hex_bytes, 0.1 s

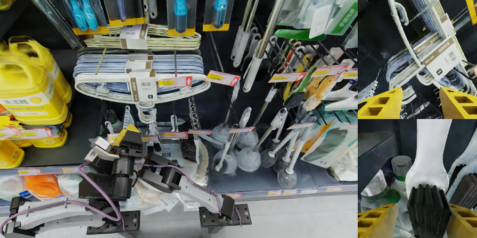R -311 899 494, -6 20 98, 100 -1 7, 52. L -152 540 334, 1 -19 98, 58 -80 -16, 43. Camera 1245, 0 82 57, 100 0 0

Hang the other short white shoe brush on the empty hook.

8007FF8078008008007448008008008008008008A4
